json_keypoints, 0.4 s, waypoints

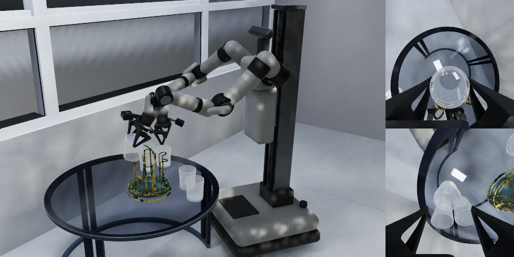R 443 -143 145, -3 3 -100, 44 90 2, 90. L 654 142 276, 56 -11 -82, 12 -97 21, 71. Camera 948 1706 901, -32 -88 -34, -94 34 0
{"right": {"points": [446.1, -147.2, 265.0, 418.7, -192.5, 144.1, 467.1, -93.8, 146.1]}, "left": {"points": [587.2, 155.9, 374.1, 659.5, 98.4, 285.1, 648.9, 186.4, 265.9]}}

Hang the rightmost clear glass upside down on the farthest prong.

{"right": {"points": [443.3, -149.9, 262.0, 419.9, -198.8, 141.6, 466.6, -99.2, 142.3]}, "left": {"points": [589.8, 154.9, 373.5, 659.9, 121.2, 278.6, 652.6, 170.1, 269.3]}}
